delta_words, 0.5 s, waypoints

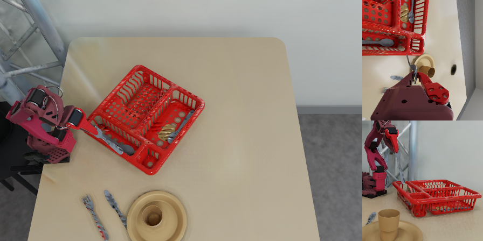R -213 693 312, 65 73 -20, 66 -67 -33, 3. Camera 912, -1 90 44, 100 1 0

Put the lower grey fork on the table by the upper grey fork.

R right 11 down 2 near 51 tipnear 10 ccw 1 tipleft 8 close 3
